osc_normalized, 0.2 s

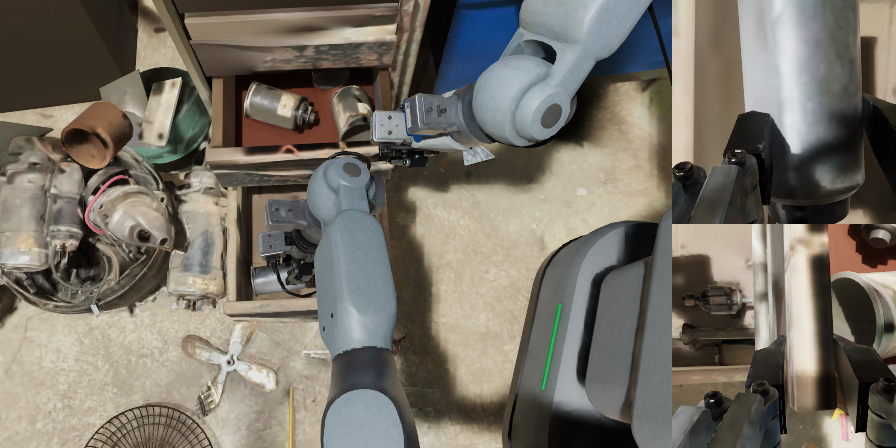R 438 -188 426, 50 -6 -86, 33 -91 25, 25. L 539 16 228, 26 32 -91, 43 -88 -19, 40. Camera 393 156 1187, 9 -26 -96, -96 -30 -1

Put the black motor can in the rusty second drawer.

[0.000, 0.000, 0.000, 0.000, 0.000, 0.000, 0.62, 0.009, -0.012, 0.260, -0.105, -0.053, -0.002, 1.00]
